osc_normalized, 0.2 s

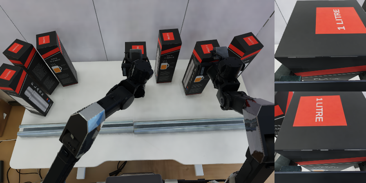R 517 -305 275, 95 10 -28, 11 -99 1, 84. L 521 -12 276, 96 0 -26, 0 -100 -1, 84. Camera 21 -11 891, 49 0 -87, -3 -100 -1

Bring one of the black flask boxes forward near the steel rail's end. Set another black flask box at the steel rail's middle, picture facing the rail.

[-0.023, -0.034, 0.008, 0.001, -0.004, 0.025, -0.60, -0.022, 0.002, 0.006, 0.000, -0.001, -0.090, -0.59]
